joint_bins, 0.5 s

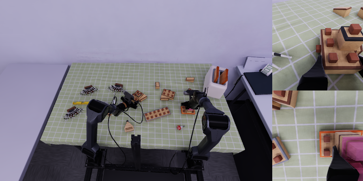R joints -5 97 -56 1 42 -3, 329 -325 50, 17 -2 -98, -3 -100 2, 31. L joints -23 117 -44 17 -42 -7, 412 75 20, 69 -52 -50, -60 -80 0, 63. Camera -195 18 1016, 57 4 -82, 3 -100 -2

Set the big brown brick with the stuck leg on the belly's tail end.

129 131 132 127 126 128 0 128 128 128 128 128 128 58
